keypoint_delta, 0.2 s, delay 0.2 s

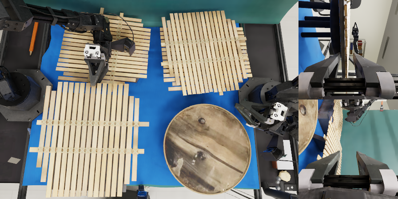R 318 588 123, -90 5 44, -4 -100 4, 28. L -139 598 192, -3 3 -100, 1 -100 -3, 24. Camera 791, 5 97 23, 100 -5 0

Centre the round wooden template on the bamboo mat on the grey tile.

R573549485485475475492484472 L501422523499566498501570526
